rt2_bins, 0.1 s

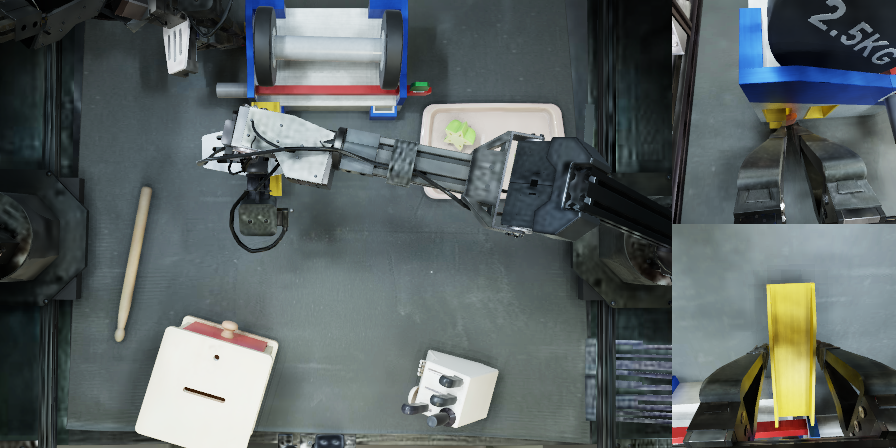R 121 93 45, -1 3 -100, -1 100 3, 40. L 304 142 34, 1 -71 -70, -100 -2 1, 4. Camera -1 1 854, 3 -1 -100, 1 -100 1

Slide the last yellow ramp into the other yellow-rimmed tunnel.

0 128 128 128 128 128 128 140 128 128 128 128 128 128 240
